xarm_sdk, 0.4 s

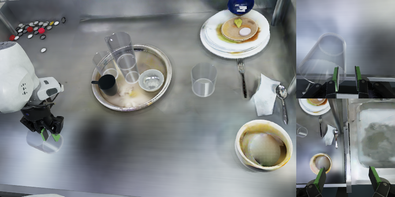R 346 -361 404, 49 0 -87, 1 -100 0, 87. L 312 482 68, -20 6 -98, 0 -100 -6, 35. Camera 0 -1 721, 57 21 -79, 13 -98 -17
right.set_servo_cartesian([345.7, -360.8, 404.3, 180.0, -29.1, 0.5])
right.set_gripper_position(848)
left.set_servo_cartesian([312.1, 482.2, 67.7, -176.5, 11.6, 0.7])
left.set_gripper_position(341)

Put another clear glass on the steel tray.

right.set_gripper_position(849)
left.set_servo_cartesian([316.1, 486.8, 63.6, -176.1, 12.1, 1.3])
left.set_gripper_position(1)
